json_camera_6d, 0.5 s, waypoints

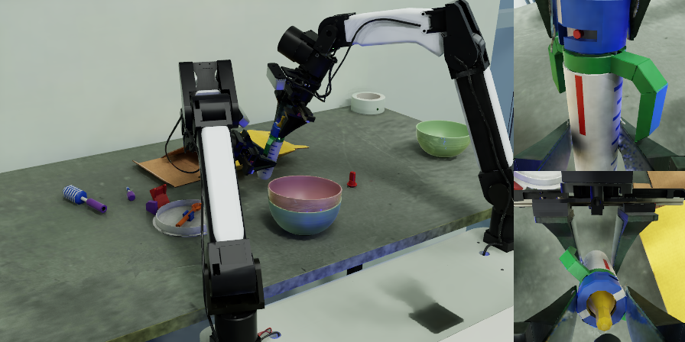R 50 -90 1337, -44 79 43, -26 -57 78, 33. L 26 -26 1373, 84 24 48, 29 55 -78, 33. Camera 592, 0 -92 -38
{"right": {"position": [0.050, -0.090, 1.337], "rotation": [-0.859, -0.235, -0.455, -0.259, -0.567, 0.782], "gripper": 0.033}, "left": {"position": [0.026, -0.026, 1.373], "rotation": [0.447, -0.804, -0.392, 0.294, 0.546, -0.785], "gripper": 0.033}}

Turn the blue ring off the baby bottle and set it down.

{"right": {"position": [0.050, -0.090, 1.335], "rotation": [-0.531, 0.076, -0.844, -0.753, -0.498, 0.429], "gripper": 0.000}, "left": {"position": [0.027, -0.027, 1.372], "rotation": [0.446, -0.804, -0.393, 0.295, 0.547, -0.784], "gripper": 0.000}}
